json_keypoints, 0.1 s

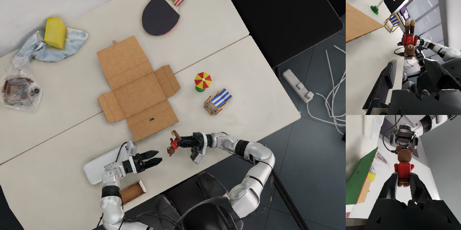R 273 -59 120, 42 86 28, -53 -2 85, 22. L 266 31 116, -17 -97 -16, -51 -5 86, 57. Camera 223 -8 1354, 12 -7 -99, -50 -87 0
{"right": {"points": [221.9, -161.9, 85.5, 283.9, -58.2, 101.7, 261.7, -59.2, 137.6]}, "left": {"points": [287.3, 147.9, 134.5, 246.7, 29.4, 148.6, 286.2, 33.1, 82.6]}}

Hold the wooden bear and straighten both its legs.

{"right": {"points": [219.7, -161.8, 83.4, 279.0, -58.6, 104.8, 263.8, -59.4, 130.2]}, "left": {"points": [289.1, 144.7, 139.0, 248.5, 26.2, 154.4, 288.8, 29.3, 87.9]}}
